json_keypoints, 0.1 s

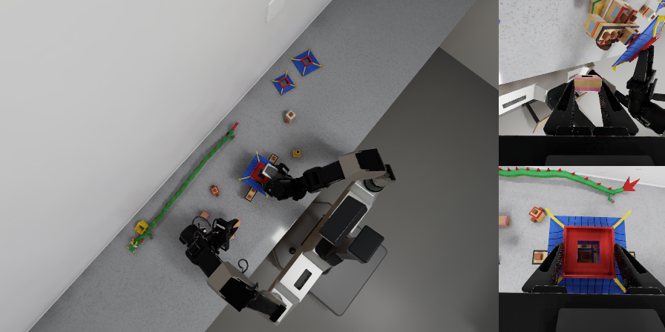R 365 -12 179, 76 13 -64, 16 -99 -1, 71. L 315 203 170, -10 -75 -65, 47 -61 63, 31. Camera 294 142 1303, 11 -12 -99, -75 -67 0
{"right": {"points": [273.8, -27.2, 255.7, 357.8, 33.2, 179.7, 372.0, -56.7, 178.5]}, "left": {"points": [327.4, 293.4, 248.0, 326.9, 187.5, 186.1, 303.0, 218.8, 153.7]}}

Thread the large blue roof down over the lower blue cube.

{"right": {"points": [269.8, -25.1, 253.0, 356.6, 15.2, 176.4, 364.7, -34.6, 175.9]}, "left": {"points": [327.4, 293.3, 248.0, 319.7, 197.0, 176.2, 310.3, 209.2, 163.5]}}
